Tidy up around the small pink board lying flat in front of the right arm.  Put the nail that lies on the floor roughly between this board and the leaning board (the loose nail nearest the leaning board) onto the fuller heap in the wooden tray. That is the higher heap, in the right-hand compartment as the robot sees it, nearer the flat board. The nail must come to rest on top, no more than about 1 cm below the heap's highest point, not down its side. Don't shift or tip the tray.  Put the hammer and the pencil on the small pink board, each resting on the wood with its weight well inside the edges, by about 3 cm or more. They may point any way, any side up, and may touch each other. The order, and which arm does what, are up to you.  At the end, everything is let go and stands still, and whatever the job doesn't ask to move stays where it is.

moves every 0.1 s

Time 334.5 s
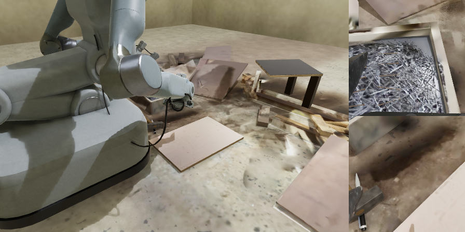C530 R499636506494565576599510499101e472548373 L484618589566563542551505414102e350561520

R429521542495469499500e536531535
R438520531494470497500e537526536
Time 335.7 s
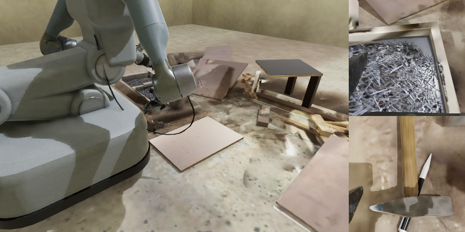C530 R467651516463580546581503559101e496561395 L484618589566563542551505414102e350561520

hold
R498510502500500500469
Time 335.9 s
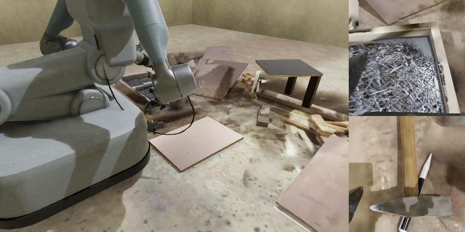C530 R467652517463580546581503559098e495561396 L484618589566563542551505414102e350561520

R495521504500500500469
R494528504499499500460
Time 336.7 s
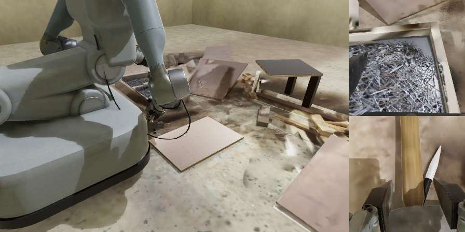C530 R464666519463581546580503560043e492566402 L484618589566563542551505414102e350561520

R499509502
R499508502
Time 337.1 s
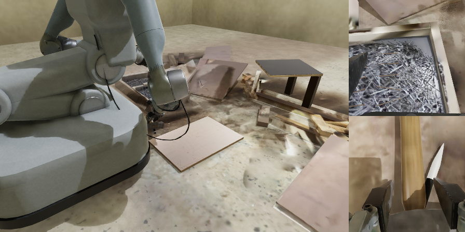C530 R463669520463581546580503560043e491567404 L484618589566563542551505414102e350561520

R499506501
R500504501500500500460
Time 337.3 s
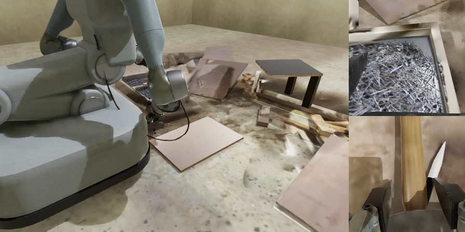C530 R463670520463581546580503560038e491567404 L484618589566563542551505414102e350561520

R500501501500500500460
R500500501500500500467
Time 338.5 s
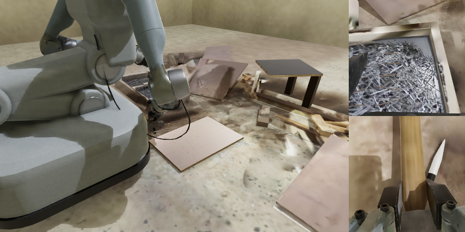C530 R464666517463581545580504560024e492565401 L484618589566563542551505414102e350561520

R521460478
R526471472502502500490
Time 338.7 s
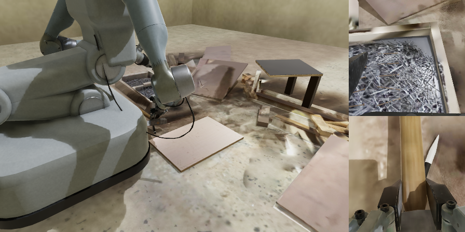C530 R469660512463581545581504559024e495561395 L484618589566563542551505414102e350561520

R524482475502504499490
R521488475502504499490
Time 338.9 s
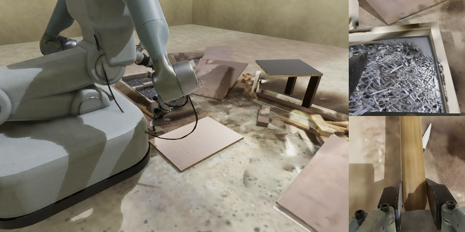C530 R473658507465581546582503557024e496557390 L484618589566563542551505414102e350561520

R512491485
R515494485501503500490
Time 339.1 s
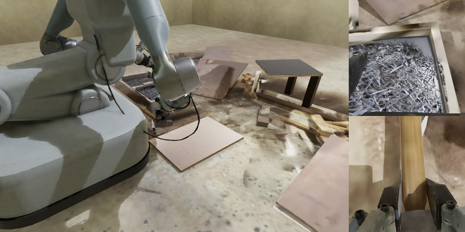C530 R476656502466581547583503555024e497553385 L484618589566563542551505414102e350561520

R518494481502505500490
R526497472501506498490
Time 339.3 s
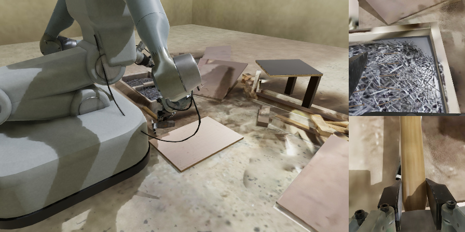C530 R481656497468581549585502552024e497550382 L484618589566563542551505414102e350561520

R517497482501503499490
R516497487502506499490
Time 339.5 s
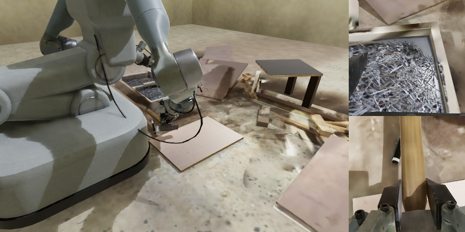C530 R484656494471581550587501549024e497547379 L484618589566563542551505414102e350561520

R523497485503510498490
R528501477501511497490
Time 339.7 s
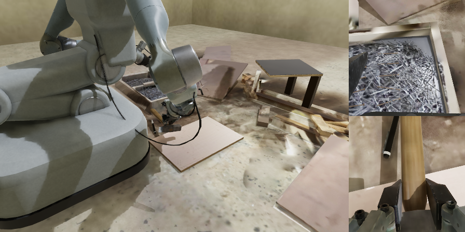C530 R489656490476581553590499543024e496544375 L484618589566563542551505414102e350561520

R529501480501514497490
R531502483502517496490
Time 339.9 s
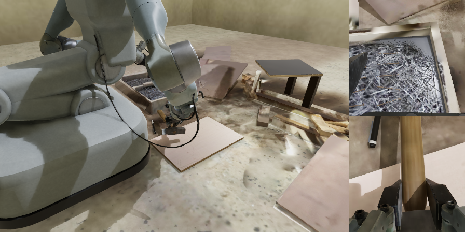C530 R494657487481581555593497535024e495541373 L484618589566563542551505414102e350561520

R520501488502510497490
R518501490502510498490
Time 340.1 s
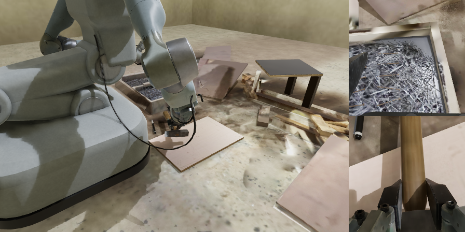C530 R498658483488581557596495527024e493539371 L484618589566563542551505414102e350561520

R525501492503515497490
R532504488502519496490
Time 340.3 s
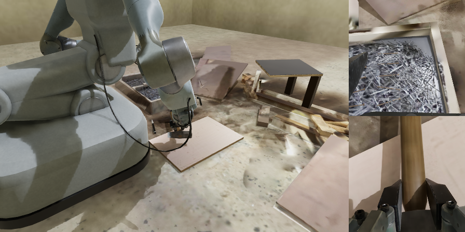C530 R505659481499581559599492514024e490538369 L484618589566563542551505414102e350561520

R530504488502519496490
R529503489503518496490
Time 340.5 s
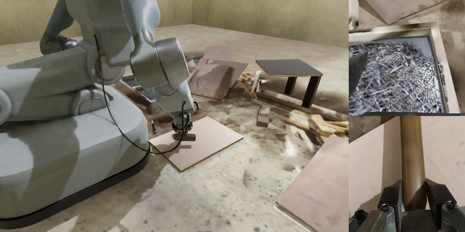C530 R510660478509580560599489500024e487539368 L484618589566563542551505414102e350561520

R529503489503518496490
R519501493502511497490
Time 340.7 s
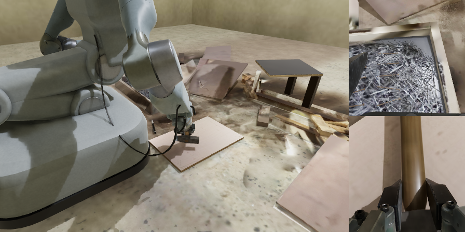C530 R515661475517579559599487489024e483539367 L484618589566563542551505414102e350561520

R515503495501508498490
R516505497502508498490
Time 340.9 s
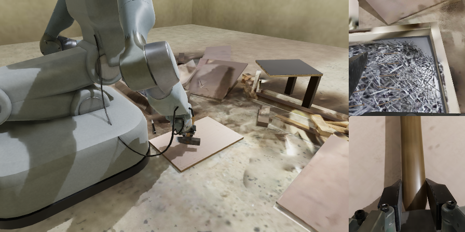C530 R517662474521579558598486484024e481540367 L484618589566563542551505414102e350561520

R517506496502508497490
R513504496501506498490
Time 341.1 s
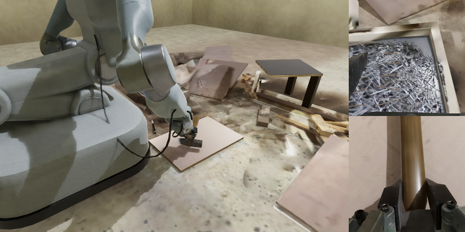C530 R520664473524578558597485480024e480541368 L484618589566563542551505414102e350561520

R509504498501504499490
R507504500
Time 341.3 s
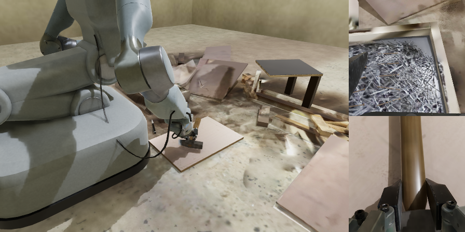C530 R521665472526578557596484477024e479542368 L484618589566563542551505414102e350561520

R507504501
R507503502
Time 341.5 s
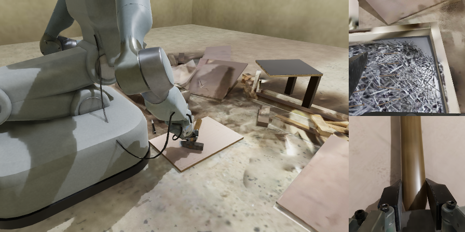C530 R522667471527578557596484476024e479543369 L484618589566563542551505414102e350561520

R505503503
R503502503
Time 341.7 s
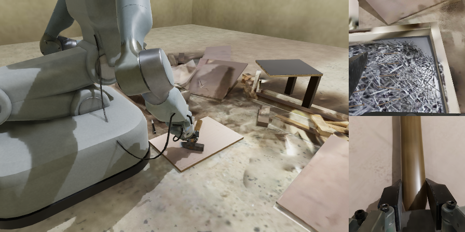C530 R522668471527578557596484476024e479544369 L484618589566563542551505414102e350561520

R503501503
R503501504
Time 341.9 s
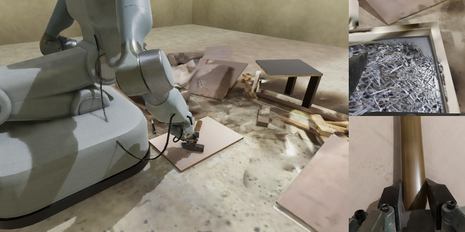C530 R522668471527578557596484476024e478544370 L484618589566563542551505414102e350561520

R502500504501500499518
R502498504501500499518
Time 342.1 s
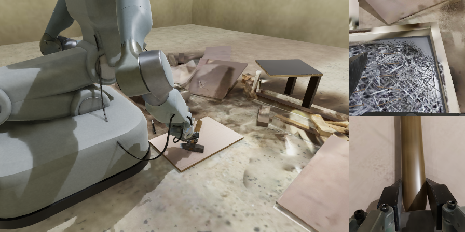C530 R522669471527578557596484476030e478544370 L484618589566563542551505414102e350561520

R502497503501500499516
R501498501501500500505
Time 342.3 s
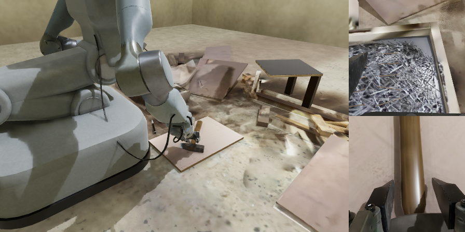C530 R523669472527577557596484476040e478545370 L484618589566563542551505414102e350561520

R501498501
hold
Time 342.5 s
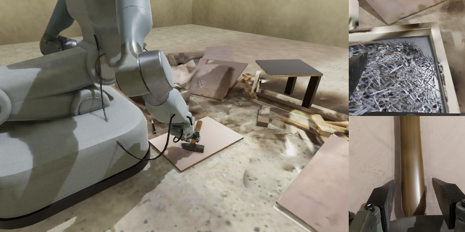C530 R523668472527577558596484476041e478544370 L484618589566563542551505414102e350561520

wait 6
R499484502
R498468504
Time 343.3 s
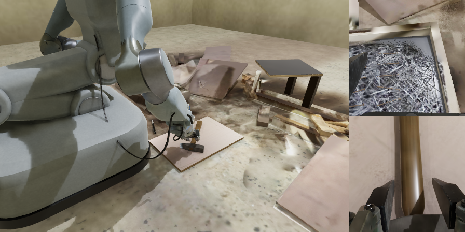C530 R523667472527577557596484476041e479543369 L484618589566563542551505414102e350561520

R484460515
R468461525
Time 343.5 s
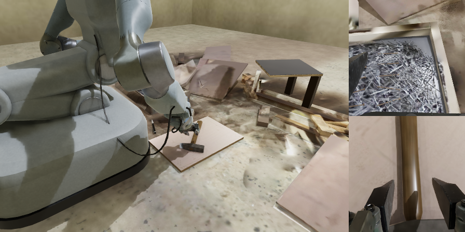C530 R522659473528577557596483476041e479539366 L484618589566563542551505414102e350561520

R461474528501497501500
R463486526501495502500
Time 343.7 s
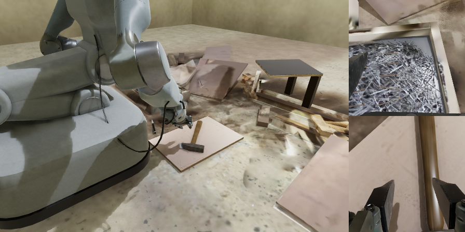C530 R514653479527577558596484478041e477539366 L484618589566563542551505414102e350561520

R467493523500495502500
R479494517500497501500
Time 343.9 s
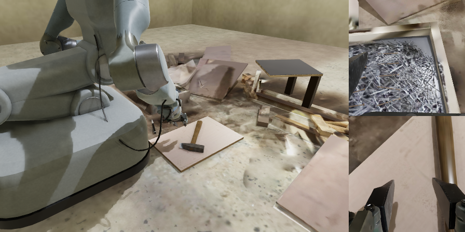C530 R508652483523578558597485481041e476540366 L484618589566563542551505414102e350561520

R479499518501495502500
R474503520500492503500
